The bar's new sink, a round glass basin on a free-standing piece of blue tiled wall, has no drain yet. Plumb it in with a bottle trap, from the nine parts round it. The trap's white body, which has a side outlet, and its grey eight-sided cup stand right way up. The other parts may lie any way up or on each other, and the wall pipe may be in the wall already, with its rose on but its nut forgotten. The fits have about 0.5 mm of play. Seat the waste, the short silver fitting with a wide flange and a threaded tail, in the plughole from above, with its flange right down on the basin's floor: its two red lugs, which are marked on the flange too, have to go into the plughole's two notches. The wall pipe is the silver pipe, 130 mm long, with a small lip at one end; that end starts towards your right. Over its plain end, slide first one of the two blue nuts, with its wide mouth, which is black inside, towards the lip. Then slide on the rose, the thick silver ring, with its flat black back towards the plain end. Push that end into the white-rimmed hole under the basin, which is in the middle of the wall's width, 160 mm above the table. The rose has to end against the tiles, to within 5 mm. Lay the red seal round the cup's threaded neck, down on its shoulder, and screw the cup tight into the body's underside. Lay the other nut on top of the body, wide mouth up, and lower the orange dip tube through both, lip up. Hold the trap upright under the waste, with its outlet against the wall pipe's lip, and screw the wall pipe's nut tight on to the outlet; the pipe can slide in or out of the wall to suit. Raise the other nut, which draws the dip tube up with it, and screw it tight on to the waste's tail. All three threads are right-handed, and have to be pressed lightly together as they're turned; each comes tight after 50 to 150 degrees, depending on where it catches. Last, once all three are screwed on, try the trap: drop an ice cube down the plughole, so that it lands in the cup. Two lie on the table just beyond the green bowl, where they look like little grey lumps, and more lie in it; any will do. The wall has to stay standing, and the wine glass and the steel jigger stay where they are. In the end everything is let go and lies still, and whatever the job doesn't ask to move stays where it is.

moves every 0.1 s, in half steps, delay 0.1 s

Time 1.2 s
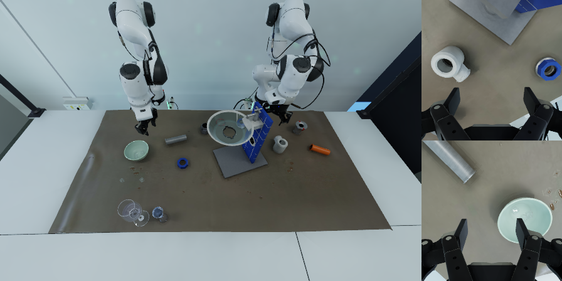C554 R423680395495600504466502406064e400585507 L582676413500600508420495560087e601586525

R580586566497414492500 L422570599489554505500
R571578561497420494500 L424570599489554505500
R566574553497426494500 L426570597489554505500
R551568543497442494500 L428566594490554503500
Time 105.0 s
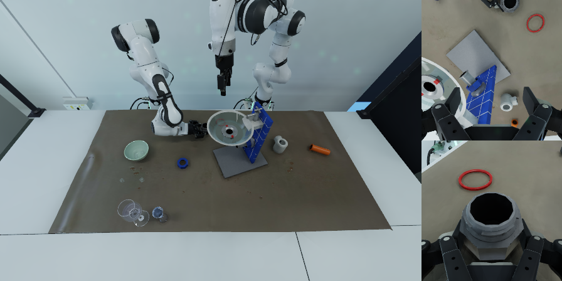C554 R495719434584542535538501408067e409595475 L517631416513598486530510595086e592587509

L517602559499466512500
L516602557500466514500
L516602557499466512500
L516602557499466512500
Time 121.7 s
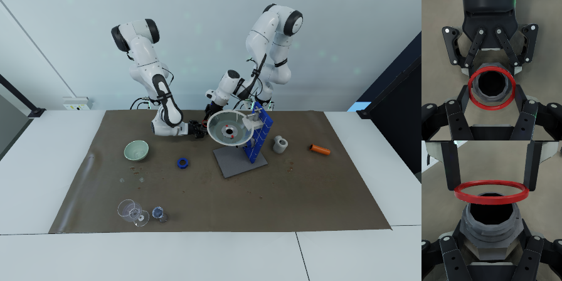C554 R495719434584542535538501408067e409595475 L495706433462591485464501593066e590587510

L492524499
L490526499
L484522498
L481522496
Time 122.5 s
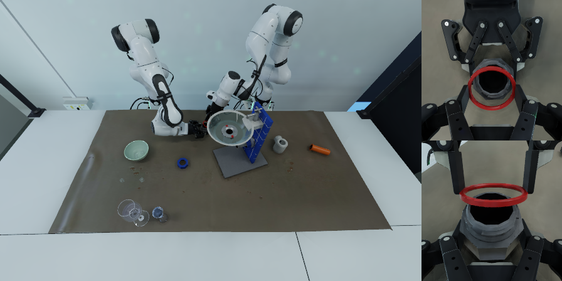C554 R495719434584542535538501408067e409595475 L496708433462591484463502593066e590587510

L460516488
L458516487
L460518488
L464520488502502500490
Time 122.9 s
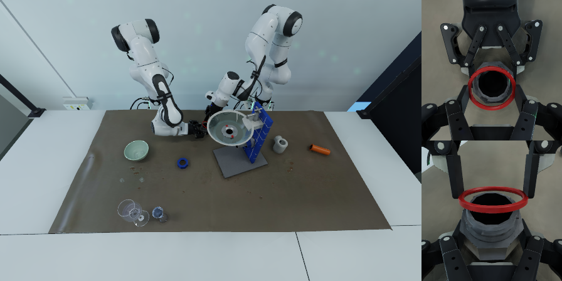C554 R495719434584542535538501408067e409595475 L494708433462591483464502593066e589587509

L467520490504502498490
L469520489
L473522489506500495490
L477522490507500493490
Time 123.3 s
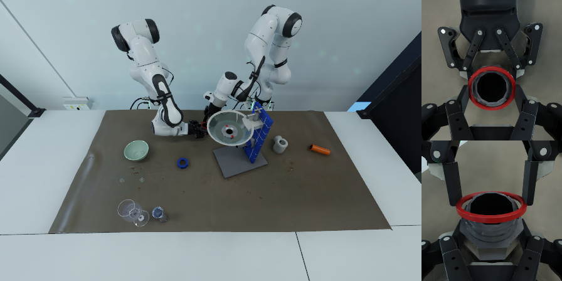C554 R495719434584542535538501408067e409595475 L493709433464592483464503593066e588587507

L481524490512500485490
L483522492516502478490
L483522490519502474490
L481522490519500474490
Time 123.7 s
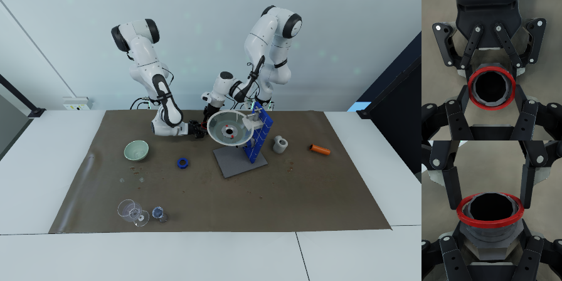C554 R495719434584542535538501408067e409595475 L493710433472595486464504593066e588588505

L481524488519500472490
L481526488519500472490
L481528490519502472490
L483532492521502472490
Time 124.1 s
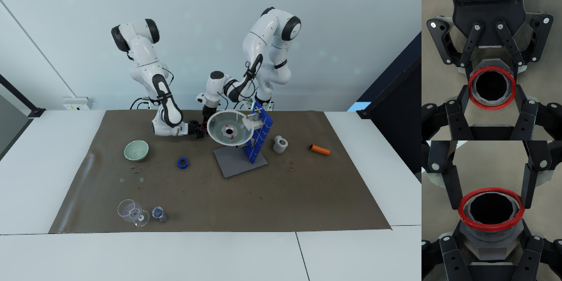C554 R495719434584542535538501408067e409595475 L494710433487599492464503593066e586589501

L483532494518502478490
L483532494515500486490
L485534494509500493490
L485534496508500497490
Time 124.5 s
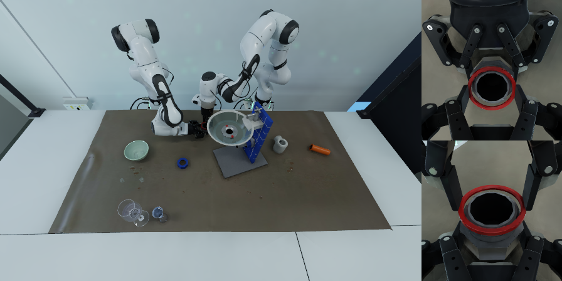C554 R495719434584542535538501408067e409595475 L494710433497600497464502593066e583590497

L485534496508502499490
L485534496508502499490
L485534496508502499490
L485534496508502499490
L486534498508502499490
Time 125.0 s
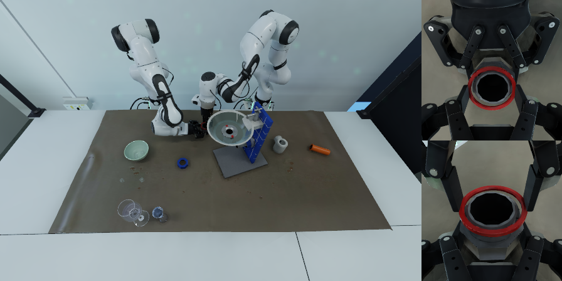C554 R495719434584542535538501408067e409595475 L493710432497600497464502593066e583591496

L488534499508502497490
L488534499506502499490
L488534499506502499490
L490526499506502497490
L490520499508502497490
L492512499508500497490
L494506501508500497490
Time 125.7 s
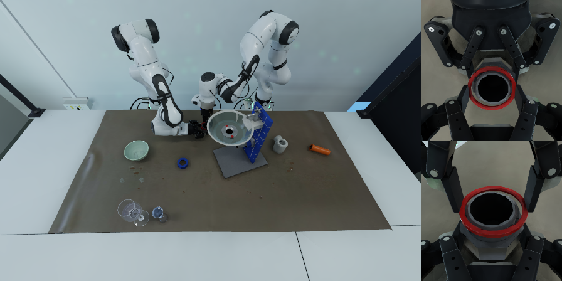C554 R495719434584542535538501408067e409595475 L493710432498600497464502593066e583591496

L494498501508500497490
L494490501506500497490
L492492501506500497490
L492494501
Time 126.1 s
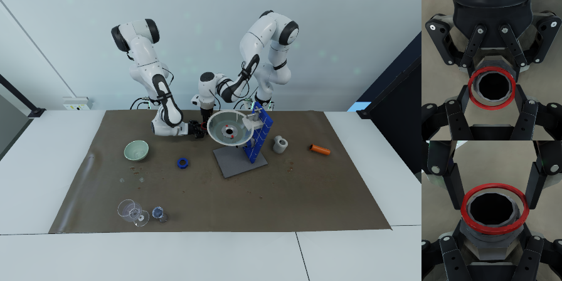C554 R495719434584542535538501408067e409595475 L494709432499600498463501593066e583591496

L490498503
L490500503
L490502503
L490502503
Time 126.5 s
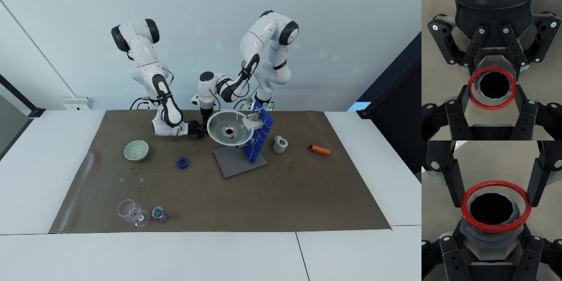C554 R495719434584542535538501408067e409595475 L494708432500600499463501593066e583591496

L490502503
L490504503
L490506503
L494506503
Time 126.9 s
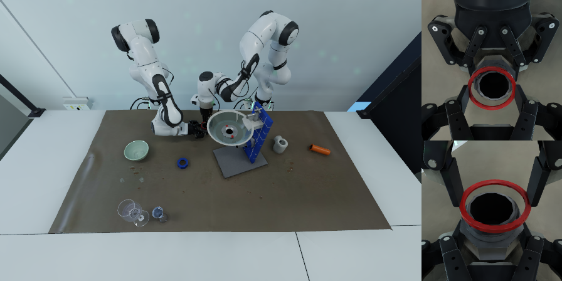C554 R495719434584542535538501408067e409595475 L494708432500600499464501593066e582591495

L496504502
hold
hold
L500496502
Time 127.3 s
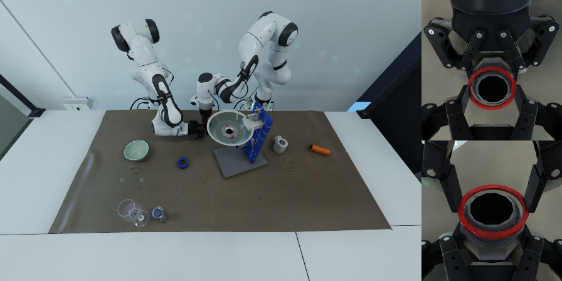C554 R495719434584542535538501408067e409595475 L493709432500600500463500593066e582592494

L502496500
hold
hold
hold
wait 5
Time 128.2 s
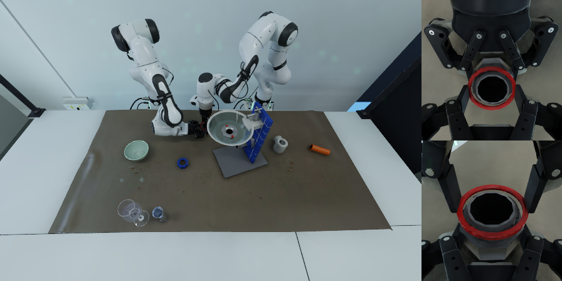C554 R495719434584542535538501408067e409595475 L493709432500600501463499593066e582592494

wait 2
L502500502
L502502502
L502504502
L502508502
L502510502
L502514502
L502518502
L502520502
L500522502
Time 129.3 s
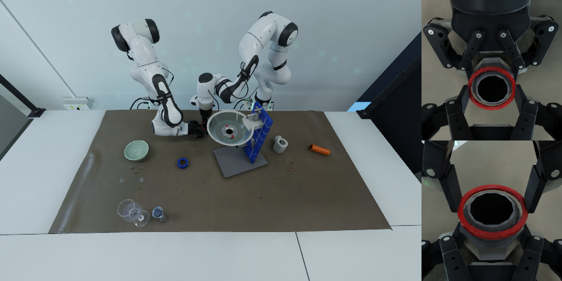C554 R495719434584542535538501408067e409595475 L493709432500600501464499593066e582592494

L500524500
L498526498
L498528498
L498528498
L498528498
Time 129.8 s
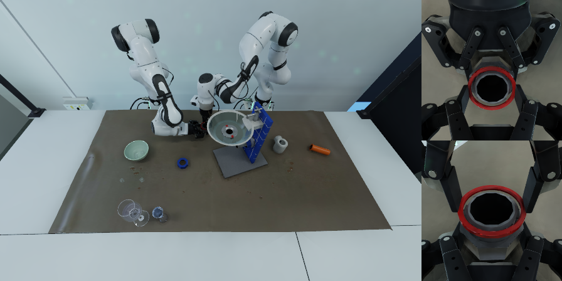C554 R495719434584542535538501408067e409595475 L493710433500600501464499593066e582592494

L498526498
L498526498
L500526498
L500522498
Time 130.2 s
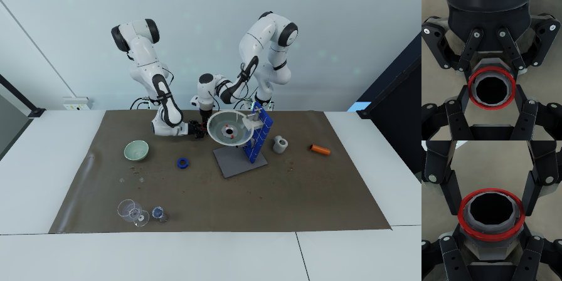C554 R495719434584542535538501408067e409595475 L493711433499600501464499593066e582592494

L500512498
hold
hold
L498500498500498500514
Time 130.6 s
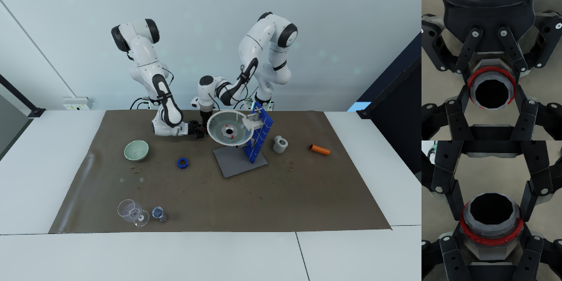C554 R495719434584542535538501408067e409595475 L493713433499600501464499593066e581592493

L498500498500498500512
L498500498500498500512
L498500498500498500509
L496494496
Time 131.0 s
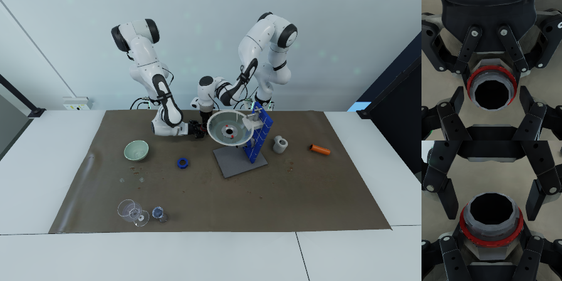C554 R495719434584542535538501408067e409595475 L494714433500600501464499593078e581592492

L495488494
L495486494
L498488496
L500492498
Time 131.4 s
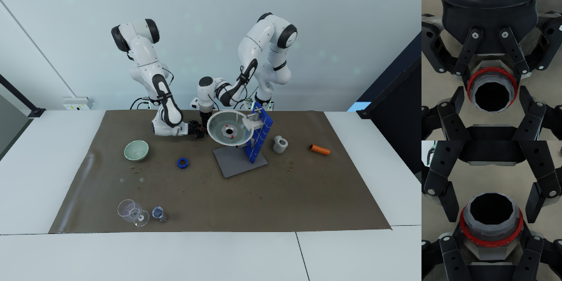C554 R495719434584542535538501408067e409595475 L493714432500600501463499593078e581593492

L502494500
L504496502
L504496502
L504496502
L504496502
L504496502
L504496502
L504496504
L504498504
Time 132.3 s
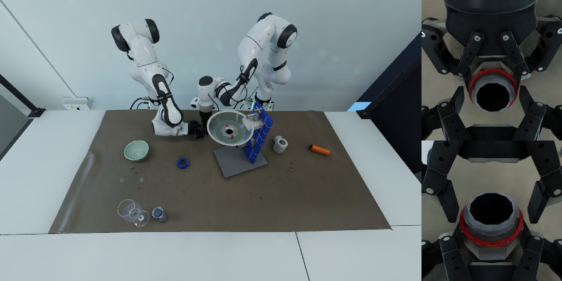C554 R495719434584542535538501408067e409595475 L492713432499600500463499593078e581592492

L504500504
L504502504
L504502504
L504502504
L504502504
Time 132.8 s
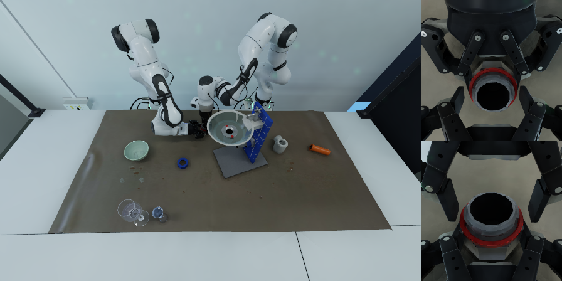C554 R495719434584542535538501408067e409595475 L493713432499600500463499593078e581592492

hold
hold
hold
hold
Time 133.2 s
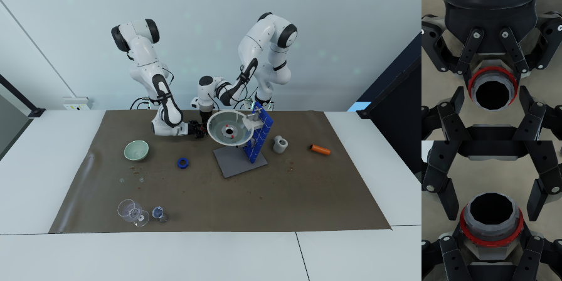C554 R495719434584542535538501408067e409595475 L493713432500600500463499593078e581592493

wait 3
L500470500
L500440500
L520424500500494500510
L536418500500488502510
L561436501502482502510
L581458501502478502500
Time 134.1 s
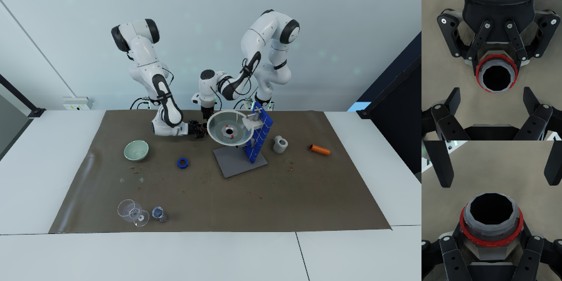C554 R495719434584542535538501408067e409595475 L497703432500600500459501591087e584590498

L589478504502476502500
L595486504502474502500
L595486506502472502500
L591484506500472504500
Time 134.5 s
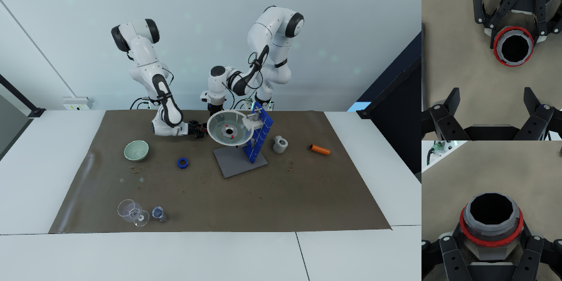C554 R495719434584542535538501408067e409595475 L510699431501600500449500586088e590587507

L591482506500470504500
L593480506500470504500
L591480506500472502500
L591480504500472502500
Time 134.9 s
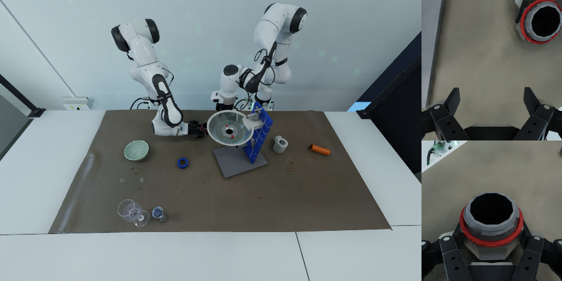C554 R495719434584542535538501408067e409595475 L524697431501600500437500577088e595586515

L589480502500470504500
L585482501500470504500
L586484493500470504500
L585486487500470504500
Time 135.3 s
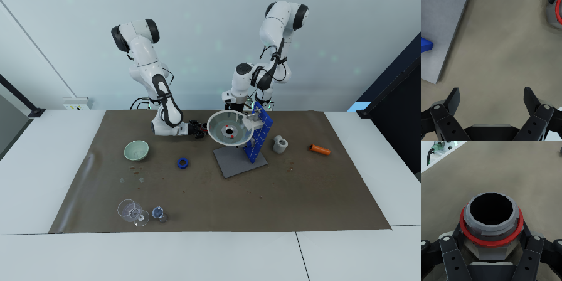C554 R495719434584542535538501408067e409595475 L539695430501600500426501567088e599586523

L578488481500472504500
L578490473500472504500
L577492467500472504500
L574494464500472504500
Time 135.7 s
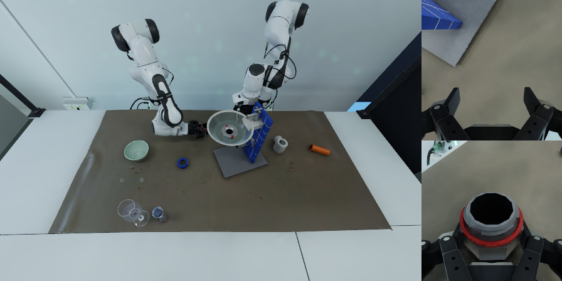C554 R495719434584542535538501408067e409595475 L552694426501600500417501556088e601586528

L576494459500472502500
L578494457500472502500
L578494457500472500500
L581496453500472498500
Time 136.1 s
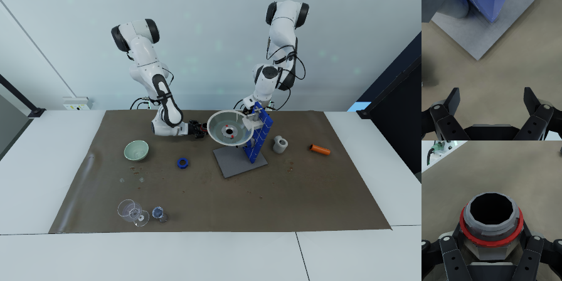C554 R495719434584542535538501408067e409595475 L564694421499600501410499543088e602586528

L583496451500472498500
L581496449500474498500
L580496443500474498500
L580498437500472498500
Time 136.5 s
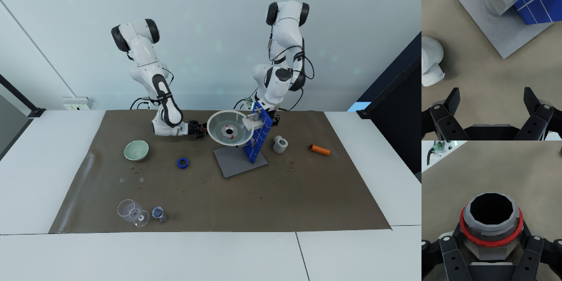C554 R495719434584542535538501408067e409595475 L577693416499600500404499529088e602586527

L577500435500472498500
L579504431502472498500
L582506426502474498500
L580508427502474498500
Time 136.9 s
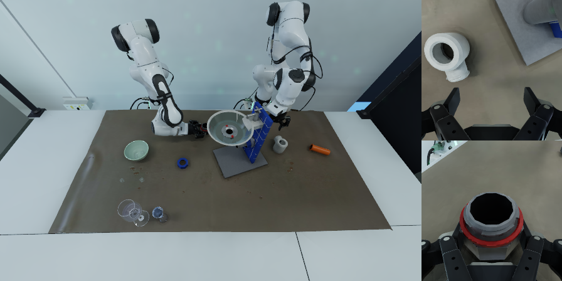C554 R495719434584542535538501408067e409595475 L590692411499600499401499514088e602586525

L578512427502474498500
L571514432502476498500
L561516437502478498500
L552514442502482498500
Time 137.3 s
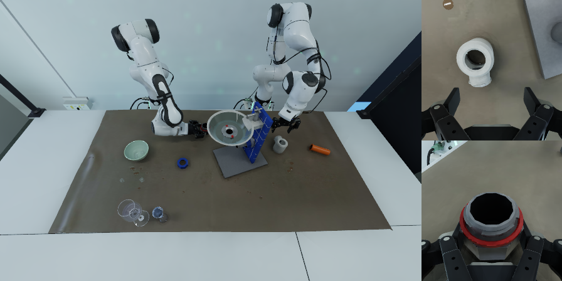C554 R495719434584542535538501408067e409595475 L601692405498600500400498501088e602585519

L535524450502490496500
L521530457500496496500
L512534462
L510532467
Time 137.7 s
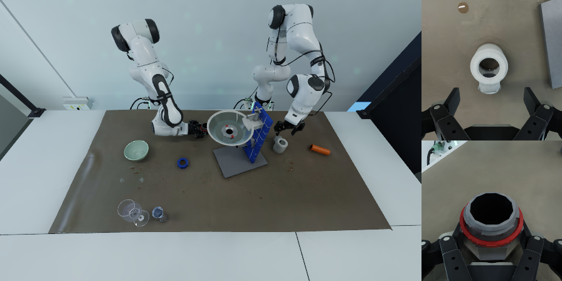C554 R495719434584542535538501408067e409595475 L606694402498600500400498495088e603585515

L511532471
L511532473
L511532473
L511530475
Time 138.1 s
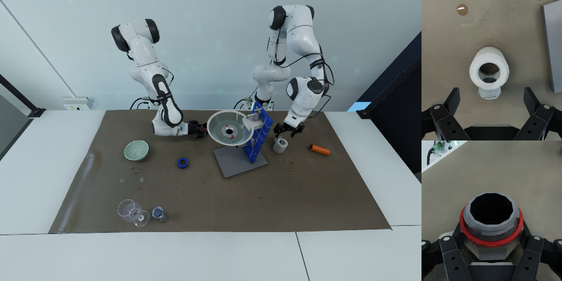C554 R495719434584542535538501408067e409595475 L606697401498600500400498495088e603586512

L510526477
L510520479
L510516479
L510514479
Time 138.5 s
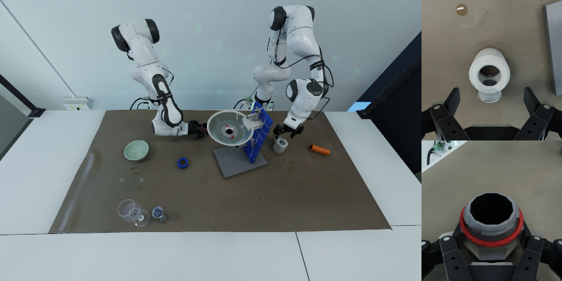C554 R495719434584542535538501408067e409595475 L606699401498600500400498495088e603586511

L510514479
L508514481
L504510485
L501504488
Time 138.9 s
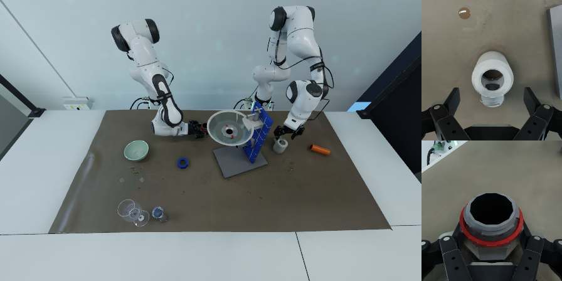C554 R495719434584542535538501408067e409595475 L607700400499600500400499495088e603586509

L499498490
L497494494
L496494498
L496496502
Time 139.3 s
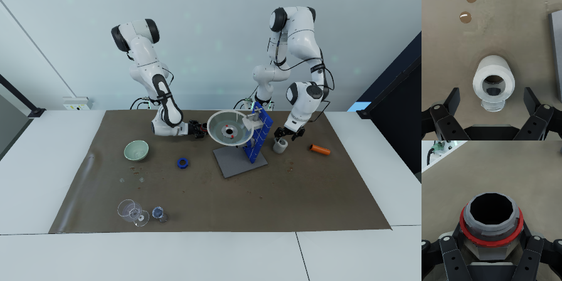C554 R495719434584542535538501408067e409595475 L608701398500600499400500495088e603586508

L496498504
L497498506
L499498506
L499498506
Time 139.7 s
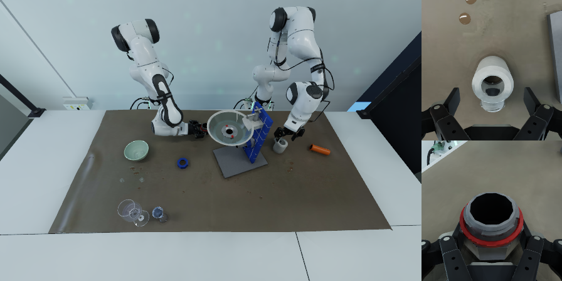C554 R495719434584542535538501408067e409595475 L607701398500600499400500495088e603586508

L501498506
L500498504
L500498504
hold
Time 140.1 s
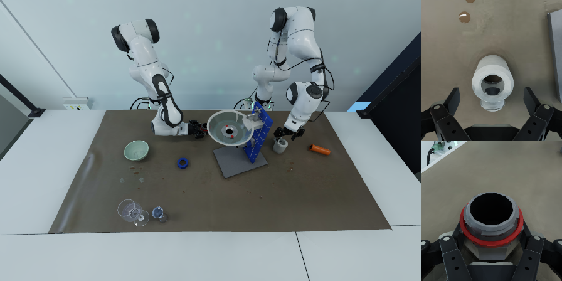C554 R495719434584542535538501408067e409595475 L607701398500600500400500495088e603586508

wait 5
L498512502
L498524502
L498534502
L500534500
L500538496
L499538492
L499540490
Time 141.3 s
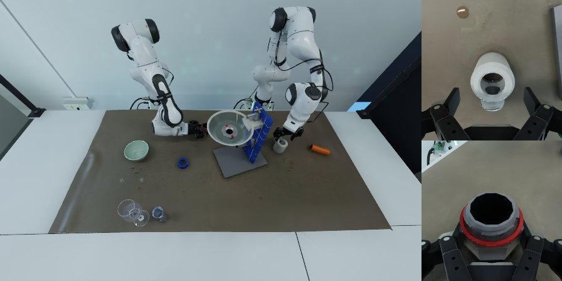C554 R495719434584542535538501408067e409595475 L607703399500600501400500495088e603586507

L499540490
L499540490
L499540490
L499534490
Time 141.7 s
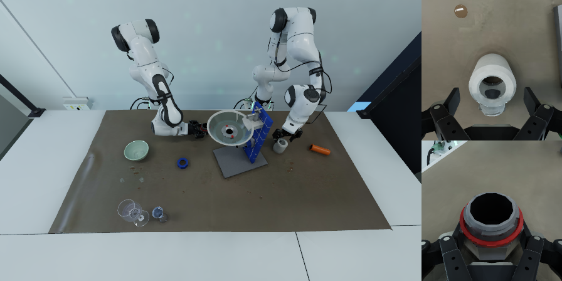C554 R495719434584542535538501408067e409595475 L607706399500600501400500495088e603586506

L499528490
L501522492
L501518492
L499516494
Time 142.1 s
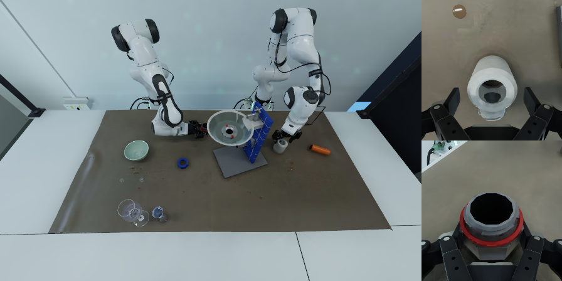C554 R495719434584542535538501408067e409595475 L607708399500600500400500495088e603586504

L500512496
L500506498
hold
hold
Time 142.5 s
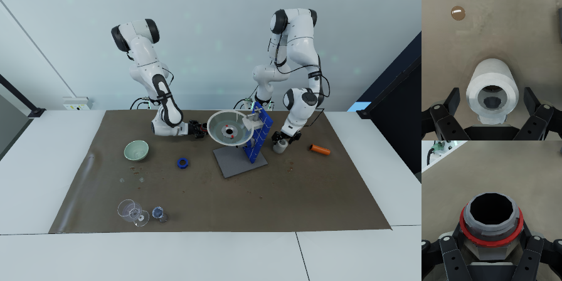C554 R495719434584542535538501408067e409595475 L607710398500600500400500495088e603587503

hold
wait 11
L500498500500500500460
L500498500500500500460
L500498500500500500460
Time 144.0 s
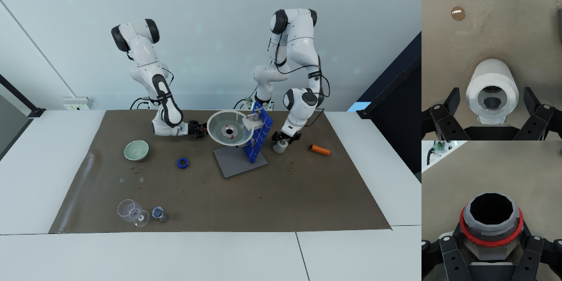C554 R495719434584542535538501408067e409595475 L607710398500600500400500495080e603587503

L500498500500500500460
L500500502500498500460
L500500502502498500460
L500500502502500500460
